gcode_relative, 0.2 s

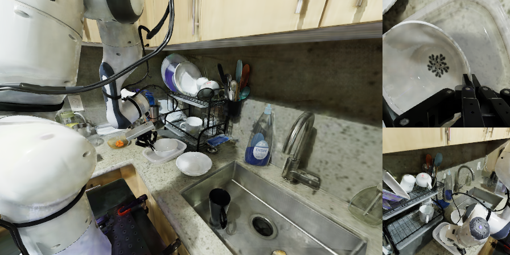R 388 328 58, 35 -15 -92, -85 36 -38, 4. Camera 56 -327 507, 63 66 -41, 73 -68 2

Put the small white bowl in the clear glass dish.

G91 G1 X-1.3 Y-1.4 Z1.2 A0.0 B0.0 C0.0 S25.5
